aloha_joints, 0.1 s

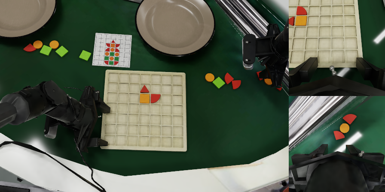R joints -2 122 -94 0 62 -95, 442 -307 68, 12 -3 -99, -99 -8 -12, 38. L joints -23 98 -38 -57 33 -71, 229 89 21, 7 -51 -86, -100 -10 -3, 76. Camera -7 -1 865, 37 0 -93, 12 -99 5
[-0.408, 1.708, -0.666, -0.987, 0.581, -1.243, 0.91, -0.037, 2.124, -1.635, -0.002, 1.090, -1.666, 0.46]

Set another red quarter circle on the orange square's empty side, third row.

[-0.411, 1.742, -0.649, -0.973, 0.583, -1.258, 0.91, -0.052, 2.131, -1.645, 0.014, 1.108, -1.899, 0.46]
